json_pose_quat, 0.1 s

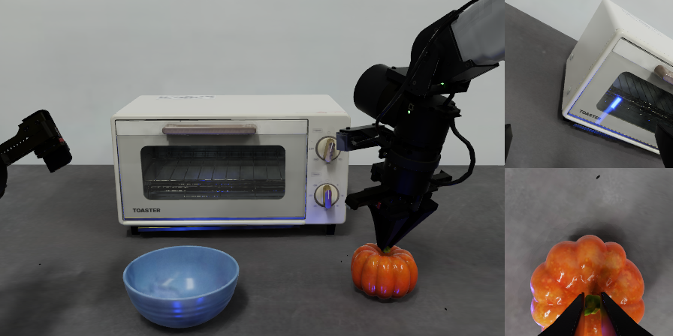R 255 -151 68, 23 12 -97, 51 -86 1, 8. L 226 275 178, 97 -15 -18, -4 -87 50, 88. Camera -343 30 339, 96 -2 -28, -2 -100 0
{"right": {"position": [0.255, -0.151, 0.068], "rotation": [0.027, -0.956, -0.263, -0.126], "gripper": 0.008}, "left": {"position": [0.226, 0.275, 0.178], "rotation": [0.214, 0.755, 0.146, 0.602], "gripper": 0.088}}

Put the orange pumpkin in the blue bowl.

{"right": {"position": [0.254, -0.148, 0.096], "rotation": [0.032, -0.956, -0.265, -0.122], "gripper": 0.000}, "left": {"position": [0.230, 0.274, 0.180], "rotation": [0.202, 0.754, 0.103, 0.617]}}
